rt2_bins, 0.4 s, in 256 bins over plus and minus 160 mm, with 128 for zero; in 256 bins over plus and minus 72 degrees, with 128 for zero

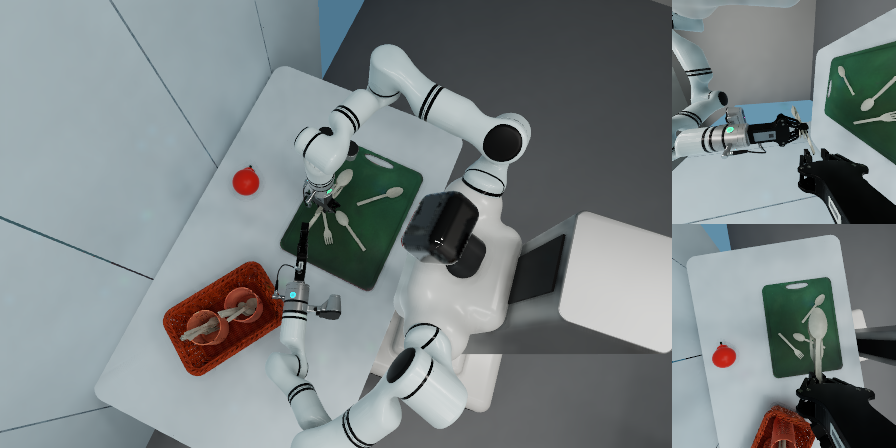R 308 -75 261, 0 0 -100, -98 20 0, 9. L 326 0 262, 32 -94 -11, 2 12 -99, 28. Camera 138 242 1312, 11 -26 -96, -92 -39 0

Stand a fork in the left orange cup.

0 128 128 128 128 128 128 255 126 119 128 128 128 128 139
